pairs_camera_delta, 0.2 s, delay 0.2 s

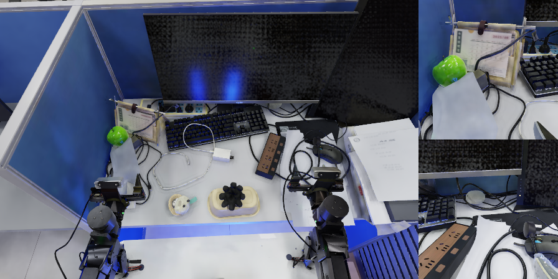R 328 93 827, 1 -77 64, 100 3 3, 87. L -282 126 829, -2 -75 66, 100 -2 0, 87. Camera 889, -2 -56 -83

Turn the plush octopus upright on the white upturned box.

R: position x=-18 y=-3 z=-7 rotation rx=-11.1 ry=-5.1 rz=+2.2
